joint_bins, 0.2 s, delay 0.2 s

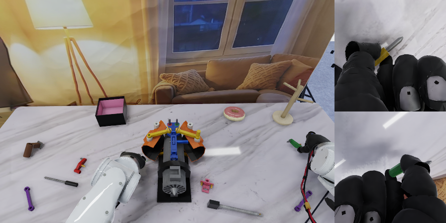R joints -67 -38 51 -59 -8 20 -6, 543 -541 53, 38 20 -90, -43 90 2, 21, tips -54 -113 190, -42 -143 198, -50 -116 104, -25 -109 113, -14 -106 108. L joints 89 -84 -66 -99 102 0 -53, 437 115 42, -3 -6 -100, 98 22 -5, 11, tips -14 126 204, -5 133 200, -23 116 122, -2 109 119, 11 106 111. Camera 88 -19 703, 71 2 -70, 1 -100 -2

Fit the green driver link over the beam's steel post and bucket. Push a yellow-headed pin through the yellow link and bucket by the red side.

121 145 134 116 141 100 140 0 128 128 128 128 128 128 128 128 128 128 128 128 128 128 128 138 135 116 117 106 118 152 0 128 128 128 128 128 128 128 128 128 128 128 128 128 128 128
